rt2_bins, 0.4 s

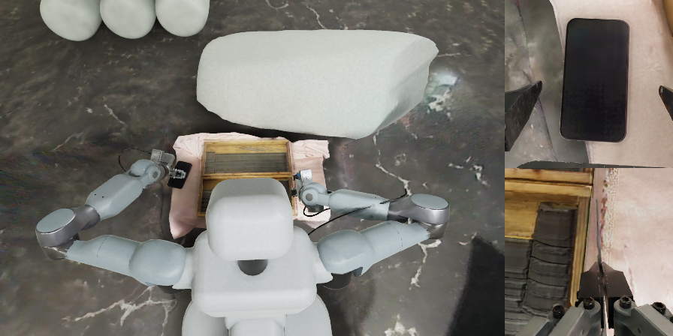R 418 -208 305, 50 5 -87, 11 -99 1, 4. L 534 349 311, 49 -15 -86, -29 -96 0, 97. Camera -169 -9 1533, 50 0 -87, -3 -100 -2

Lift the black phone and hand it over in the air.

0 153 156 130 124 127 162 255 131 127 105 129 128 124 24
